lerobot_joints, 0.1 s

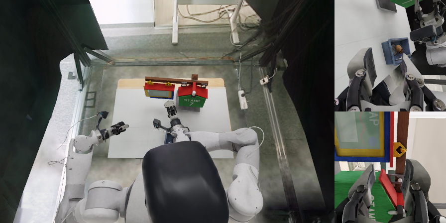R joints -24 -65 -23 -101 -118 23 71, 506 18 225, 95 30 -1, 1 1 100, 40. L joints 109 -52 -102 -103 -9 -20 -60, 379 259 204, 49 -80 -34, -29 -52 80, 40. Camera 29 17 1239, 39 1 -92, 0 -100 -1
{"right_j1.pos": -23.5, "right_j2.pos": -65.1, "right_j3.pos": -23.2, "right_j4.pos": -100.9, "right_j5.pos": -118.0, "right_j6.pos": 22.9, "right_j7.pos": 70.5, "right_grip.pos": 32, "left_j1.pos": 108.9, "left_j2.pos": -52.0, "left_j3.pos": -101.8, "left_j4.pos": -103.0, "left_j5.pos": -9.1, "left_j6.pos": -19.7, "left_j7.pos": -60.4, "left_grip.pos": 31}

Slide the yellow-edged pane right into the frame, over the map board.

{"right_j1.pos": -24.6, "right_j2.pos": -63.7, "right_j3.pos": -22.5, "right_j4.pos": -102.3, "right_j5.pos": -119.1, "right_j6.pos": 22.3, "right_j7.pos": 70.5, "right_grip.pos": 32, "left_j1.pos": 108.9, "left_j2.pos": -52.0, "left_j3.pos": -101.8, "left_j4.pos": -103.0, "left_j5.pos": -9.1, "left_j6.pos": -19.7, "left_j7.pos": -60.4, "left_grip.pos": 32}
